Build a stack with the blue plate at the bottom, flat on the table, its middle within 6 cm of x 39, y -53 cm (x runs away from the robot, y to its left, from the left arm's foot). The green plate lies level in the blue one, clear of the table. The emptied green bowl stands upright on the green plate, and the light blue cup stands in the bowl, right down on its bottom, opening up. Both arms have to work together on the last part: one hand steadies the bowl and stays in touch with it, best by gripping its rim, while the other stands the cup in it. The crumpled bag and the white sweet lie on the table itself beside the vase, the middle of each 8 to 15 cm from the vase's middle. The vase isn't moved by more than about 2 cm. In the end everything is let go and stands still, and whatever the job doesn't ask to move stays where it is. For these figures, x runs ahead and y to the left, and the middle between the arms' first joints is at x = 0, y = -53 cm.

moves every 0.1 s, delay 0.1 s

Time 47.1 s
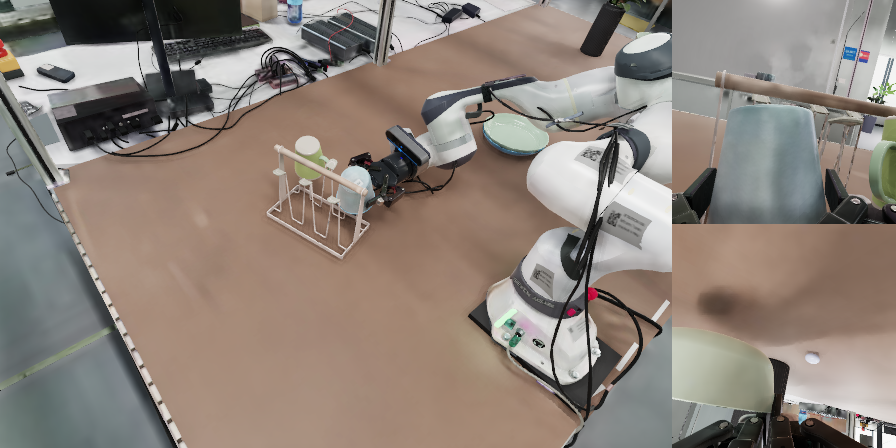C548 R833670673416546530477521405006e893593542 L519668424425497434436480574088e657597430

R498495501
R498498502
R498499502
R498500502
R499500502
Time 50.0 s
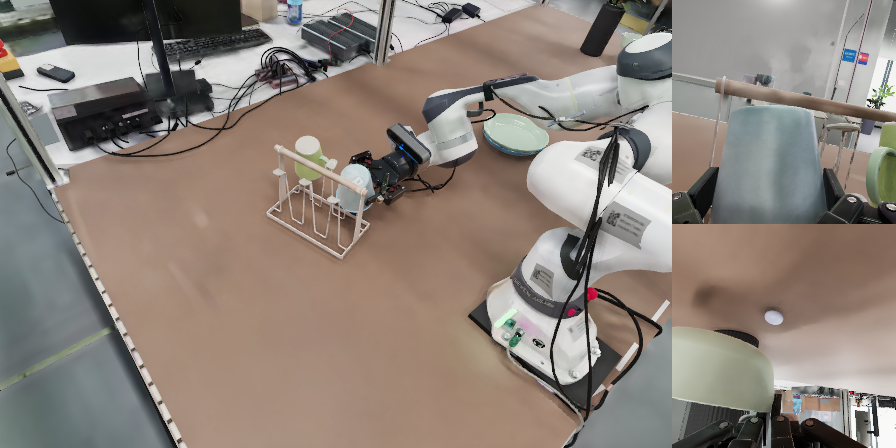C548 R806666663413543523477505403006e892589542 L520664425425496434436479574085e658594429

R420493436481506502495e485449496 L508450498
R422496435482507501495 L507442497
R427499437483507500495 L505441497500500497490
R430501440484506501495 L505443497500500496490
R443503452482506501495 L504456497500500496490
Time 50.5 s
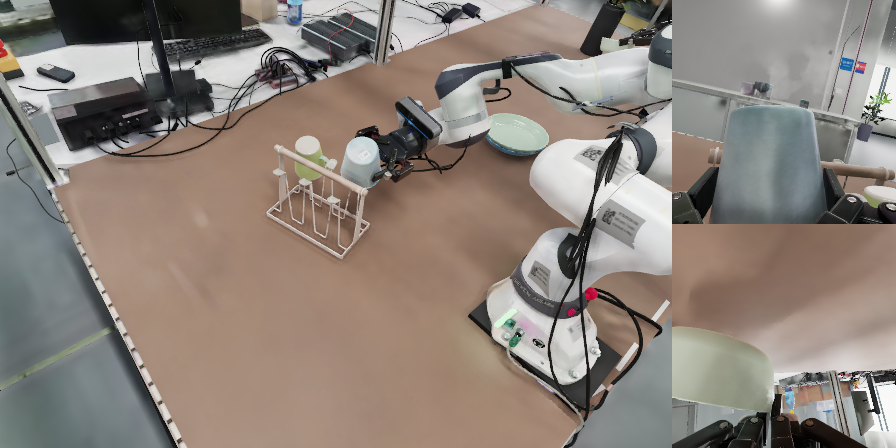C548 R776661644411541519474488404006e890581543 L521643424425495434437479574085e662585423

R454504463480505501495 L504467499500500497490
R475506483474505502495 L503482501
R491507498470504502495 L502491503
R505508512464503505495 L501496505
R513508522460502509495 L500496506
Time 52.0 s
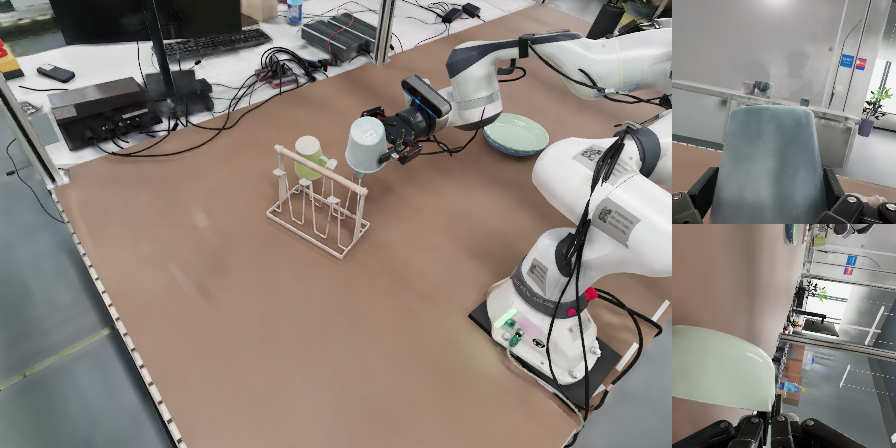C548 R774663662401508485494401486005e877589578 L522635424424497435436480574085e665578418

R509500529477504513495
R508500525482504511495
R506499519488504507495
R504498514492503504495
R503497510495503502495
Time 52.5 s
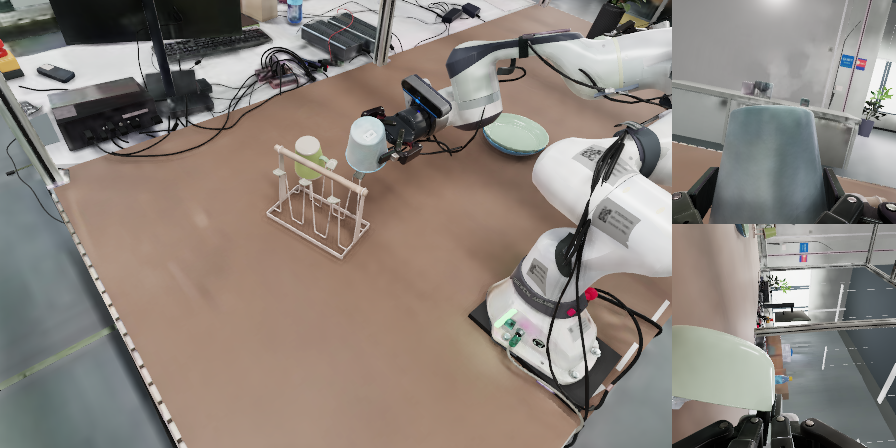C548 R776664668401495486505400506005e875600583 L522635424424497435436480574085e664578418

R502497508496503501495
R502497508496502501495
R502497508496502501495
R502497507497502501495
R502497504
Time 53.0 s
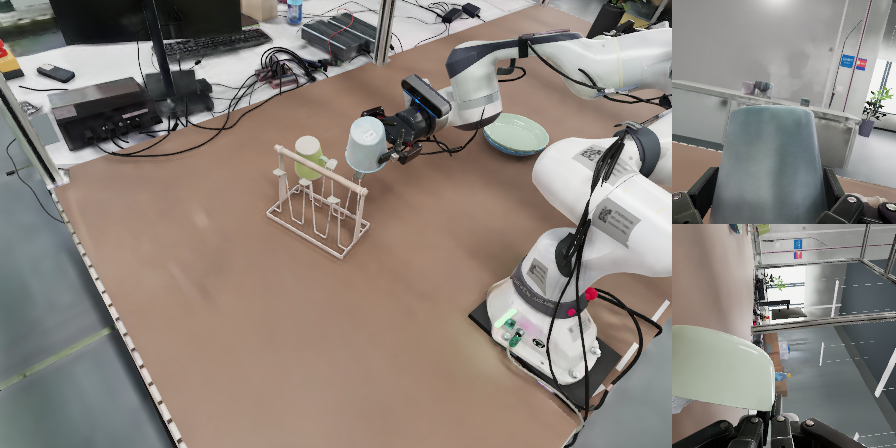C548 R776664670401493488506400508005e875601584 L522635424425497434436480574084e664578418

R501498501
R501499499
R501499498
R501499498
R501499498
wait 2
R497496490503500498495
R494492481505500497495
R488485464510500495495
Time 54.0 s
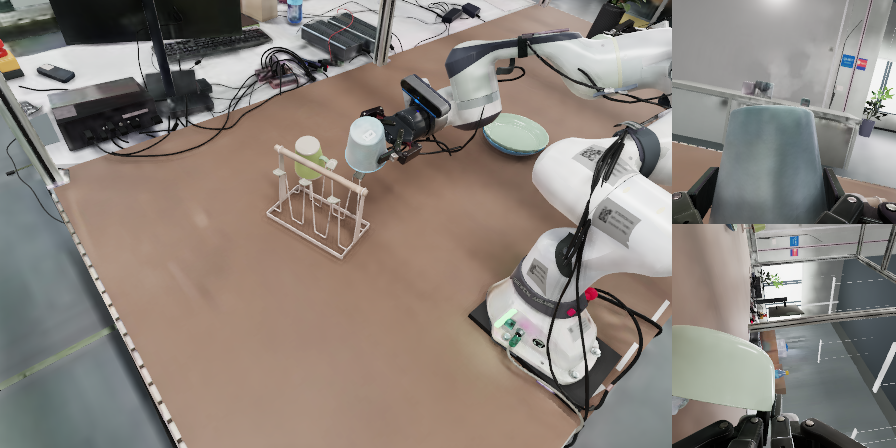C548 R776663670401493488506401509005e876598582 L522635424425497434436480574084e664578418

R483479450515500493495
R478471436524501489495
R475467425531501485495
R469472415536497485495
R465481408537493485495
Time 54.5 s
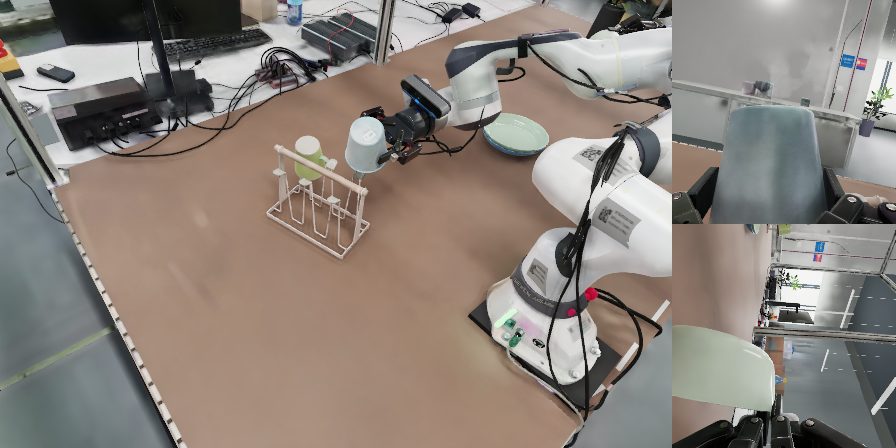C548 R768651654401503489499402482005e879585573 L522635424425497434436480574084e664578418

R456499406534484489495
R448512410532477493495e488470495
R442519416530471497495e484488518
R438521422529469500495
R437520425528467503495 L506504507503500496490
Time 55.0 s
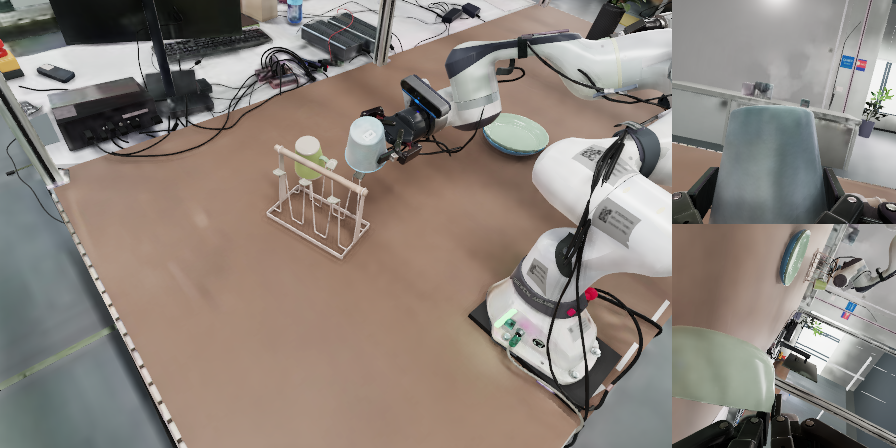C548 R751651621407515467504414449005e876572568 L522635424425497434436480574084e664578418

R436518426527467505495 L511507514506500492490
R437515427526467508495 L523514527511500484490
R437513428525467510495 L535520536517499476490
R437511428524466513495e459518552 L549527545523498468490
R436508428523466514495e451518552 L559531550526498461490
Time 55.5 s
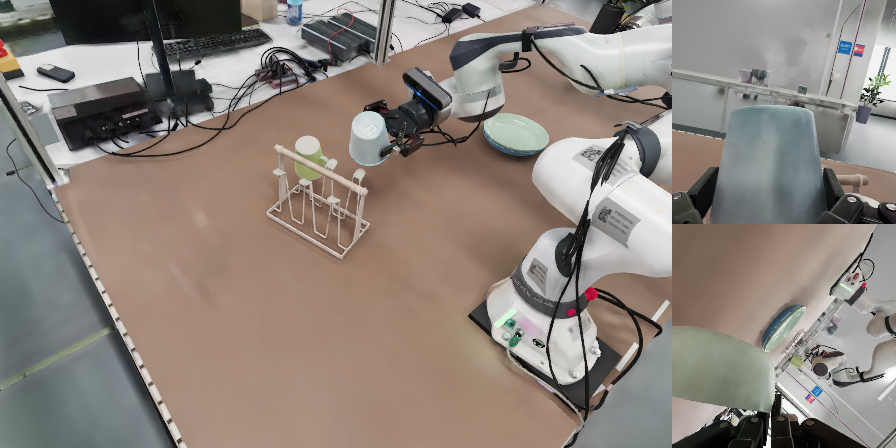C548 R729657592427523435535431437005e862572585 L526637435423510437436481575084e663573416

R436507429524466515495 L565533552528498456490
R436507432525466515495 L567534552528498454490
R435505434525468517495 L569533552528498453490
R434504435524470519495 L570531552527499453490
R434503434523471522495 L573527552526500453490
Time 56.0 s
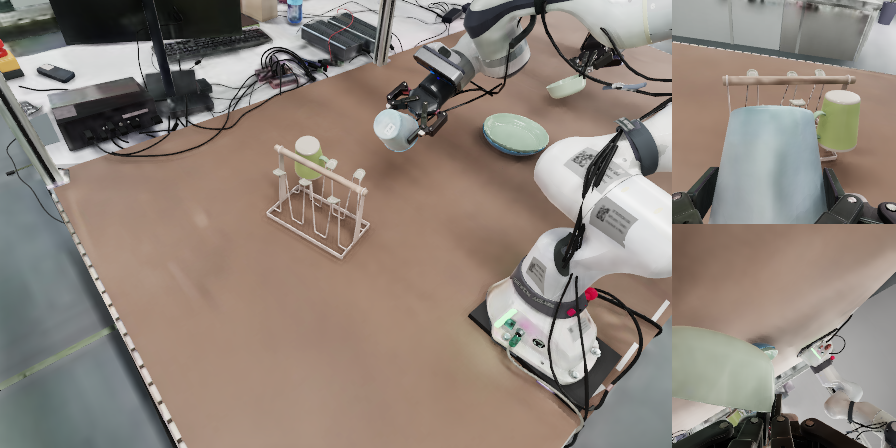C548 R707660563456535417570455444005e838574600 L546647456438559449431490572084e652552408

R434502434521473524495e426517524 L573524554525501453490
R433501434519474527495e426521519 L575521555525503453490
R433500434517475529495 L576517556525504453490
R433500435514476531495 L578511555525504453490
R433498436511477532495 L580504554524505453490
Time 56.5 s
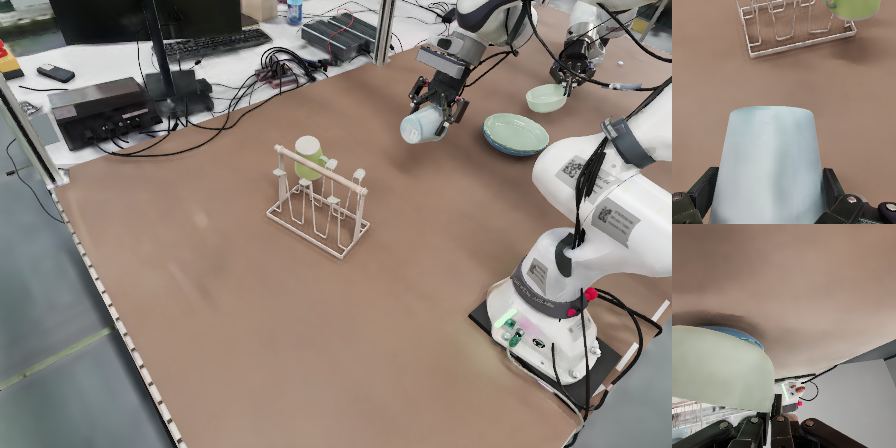C548 R686661536475546415593487466005e810576606 L569657475475592471434505575084e635538401

R439502444507481530495 L581498552525505455490
R446507452503484527495 L580493551525505457490
R460524468501489522495 L580489549526504458490
R471538481499493517495e470552505 L580486547527503459490
R481541492498496513495 L578483546528501461490
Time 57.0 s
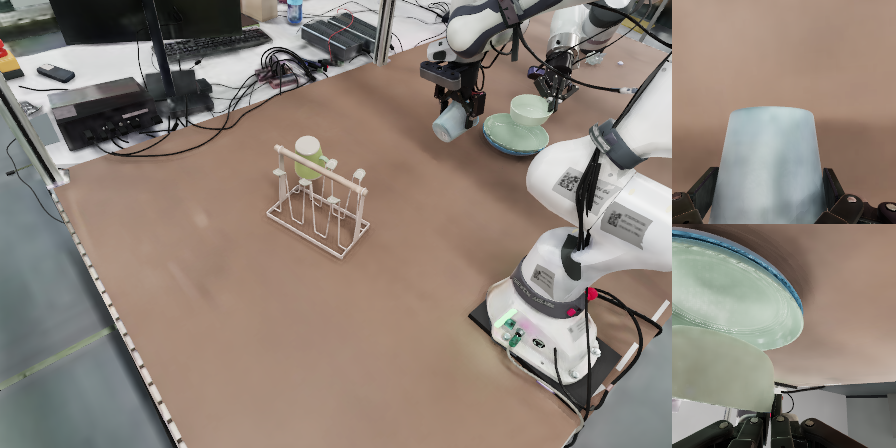C548 R670666518481547414598513485005e789585606 L596661492524597498445515582084e623535401

R487538497498498510495 L577481544528499462490
R489527499498499508495 L576480541528498463490
R489519499499500508495 L574481538528498463490
R489513498500500507495 L572482535527497464490
R489511497501500507495 L569484536527496464490
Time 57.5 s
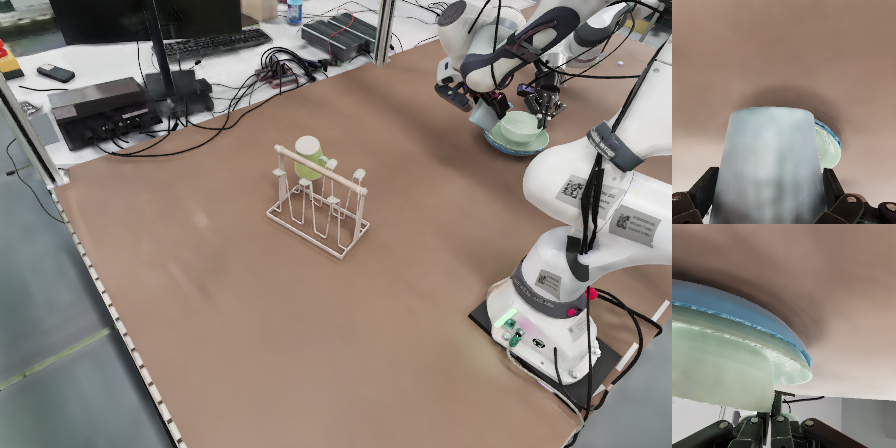C548 R669678518481544413598515486005e784593606 L625658507564571528452509587084e621537405

R490508497501499507495 L566489536525496467490e498518528
R491508497501499506495e500521503 L565493537523496470490e501523533
R491507498501499506495 L556501535517496478490
R492506498501500505495 L548505535512496485490
R492506498501500505495 L535505532507497491490
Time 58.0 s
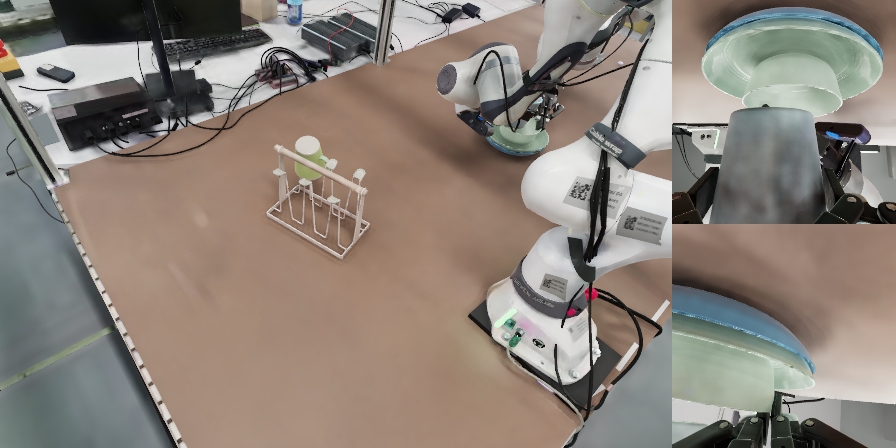C548 R669678518481544412598517487005e784595606 L648661517581538544451503587084e622544414

R492505498501500505495 L526501528505498494490
R493505498501500505495 L515494522504498495490
R493505498500501504495 L507488517504498496490
R493504498500501504495 L502484514503497496490
R494504499501501504495 L501482512503497496490
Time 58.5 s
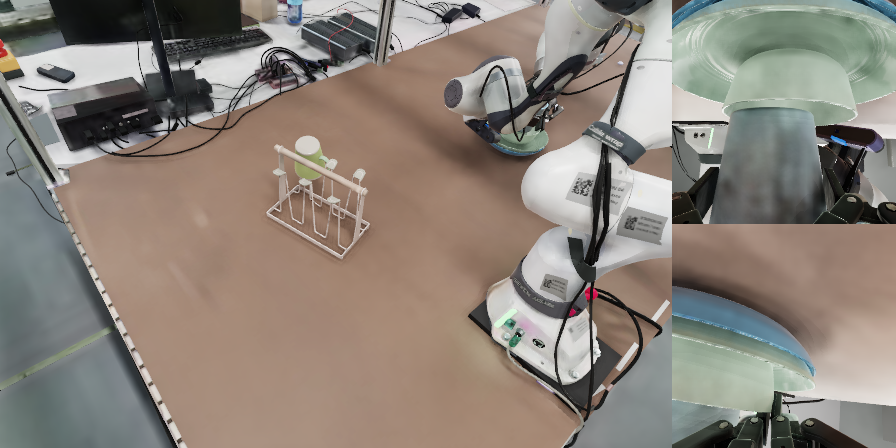C548 R668679517480544413597518487005e784597607 L655666521582536544452503587084e625549420

R495503499 L501482511503497496490
R496502500 L501482510503497496490
R497502500 L502484508503498497490
R499501501 L502488504502499498490
L501491501
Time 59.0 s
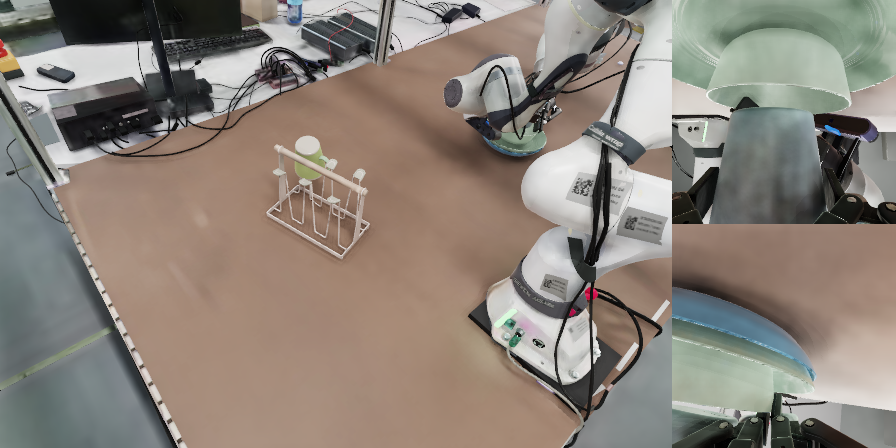C548 R667679517478544413597521487006e784599607 L655663524582533547450502587084e625549420

L501494499
L500495498
L500497498
L500498497
L500500497
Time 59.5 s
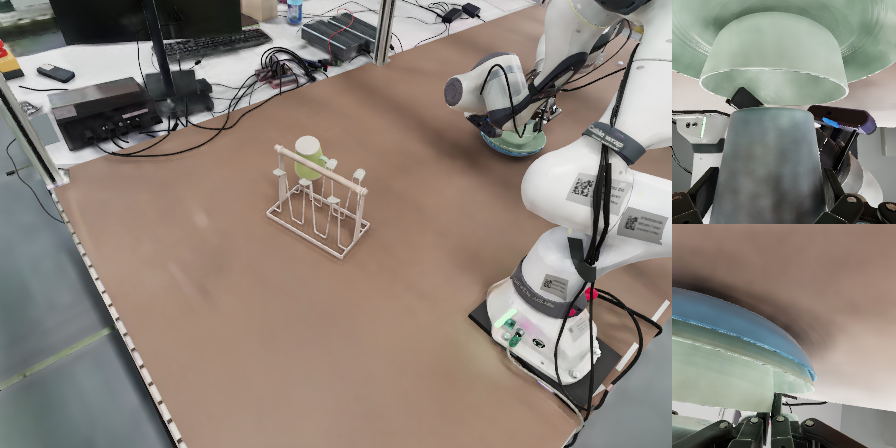C548 R667680517478544413597521487006e784599607 L655661525582531547450501586084e624549420

L500501496
L500501496
L500501497
L500501498
hold
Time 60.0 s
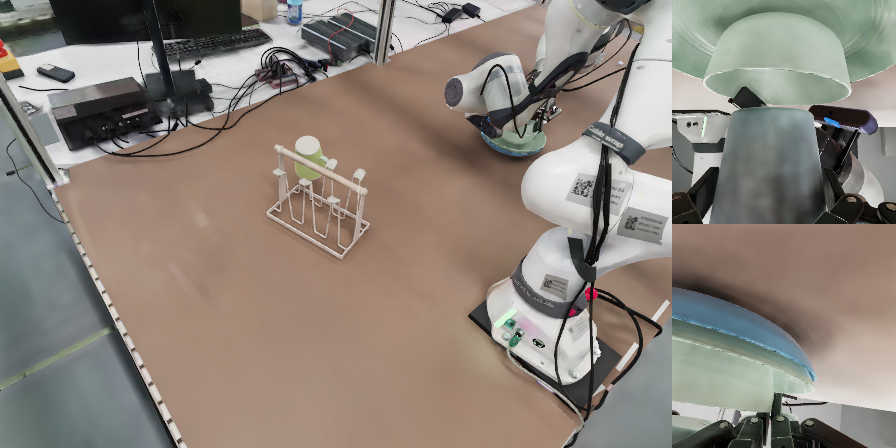C548 R667680517478544413597521487006e784599607 L655661524582531547450502586084e624549420

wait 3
L500507503
L499513506501500501490
L499521506
L499529507
L498536507
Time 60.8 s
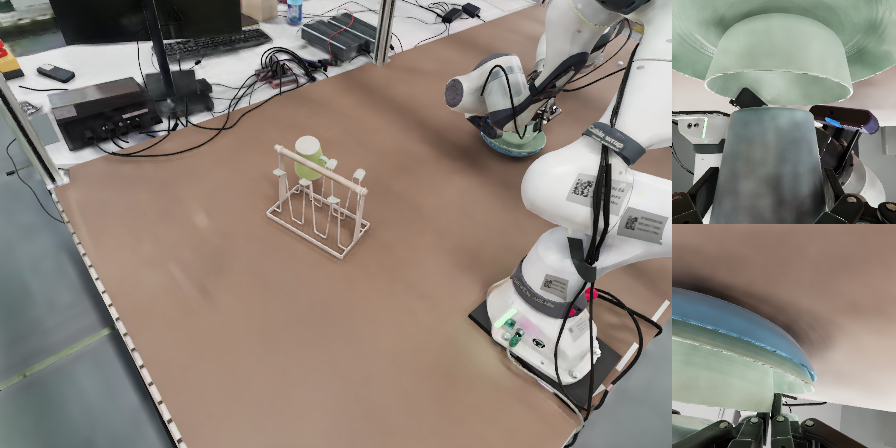C548 R667680517478544413597521487006e784599607 L655662524582531548450500586084e624550420

L498540507
L499536509
L500530510
L500524511
L500520511
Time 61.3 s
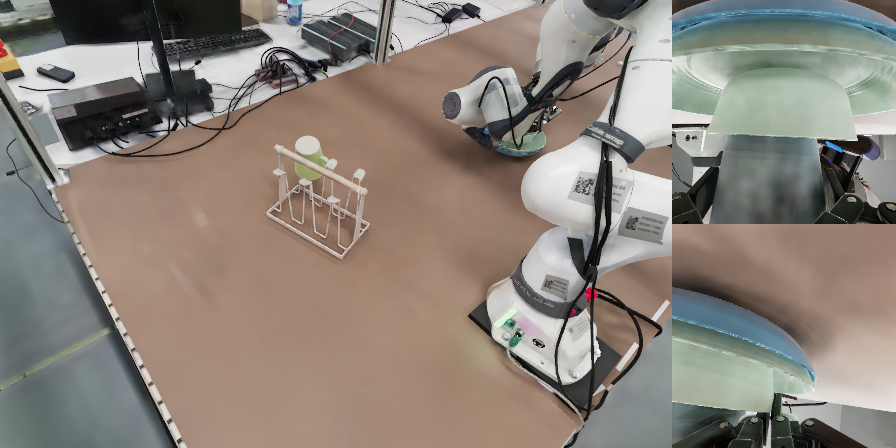C548 R667680517478544413597521487006e784599607 L655672523581533548449501586084e625553424

L500518511
L500517510
L500515510
L500513510
L500512510
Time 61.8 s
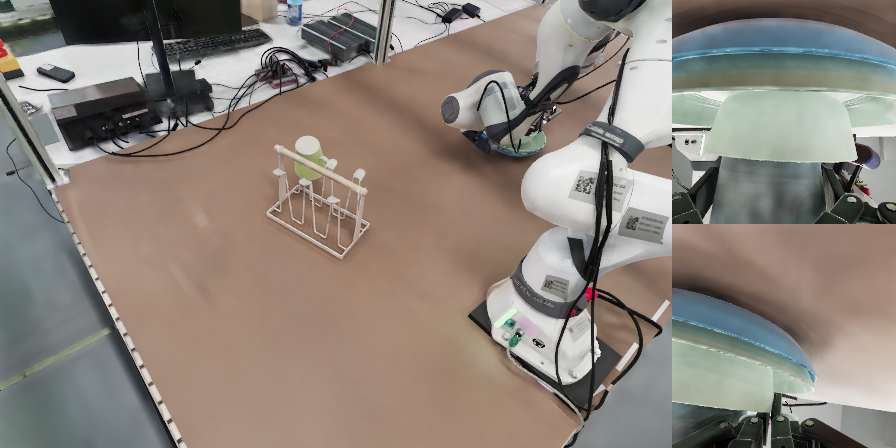C548 R667680517478544413597521487006e784599607 L655674523581533548449500586084e625555425

L500511510
L500510509
L500511508
L500510505500501500514
L501507503
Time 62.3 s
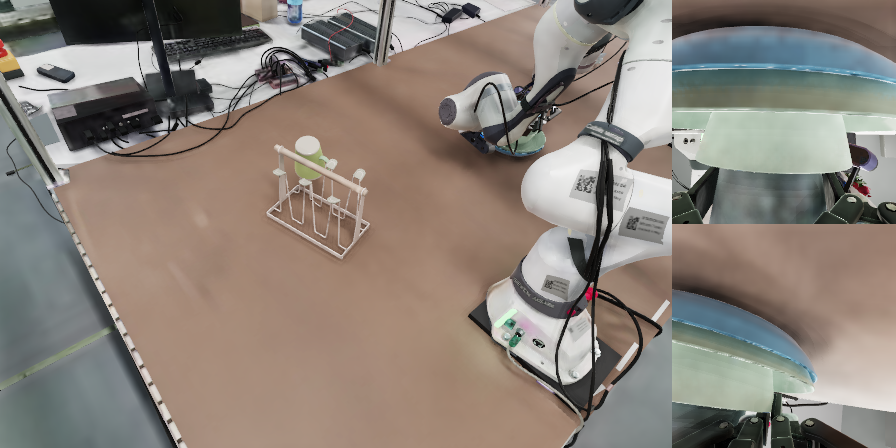C548 R667680517478544413597521486006e784599607 L654676525582532548449500586084e625558427

L502503502
L502501500
L502500498
L501499497
L500499497
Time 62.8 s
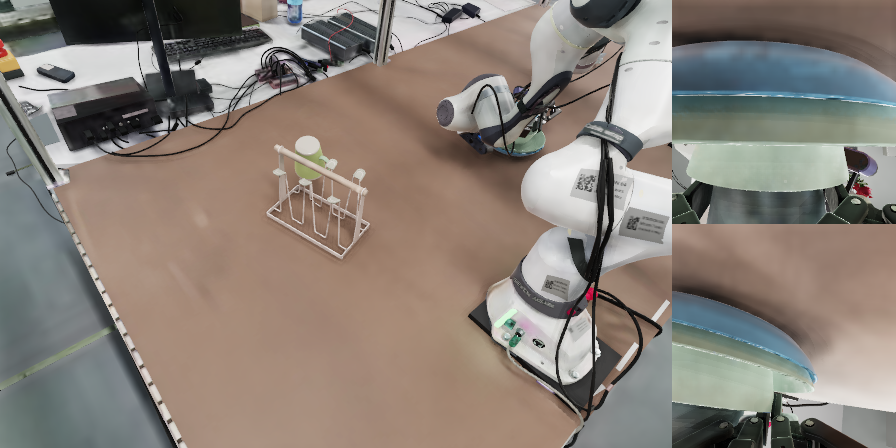C548 R667680517478544413597521486006e785599607 L655677526582531547450500587088e626560428

L500499497
L500499497
L500499497
L499499497
L499498498
L498497498
L498497498
L499497498
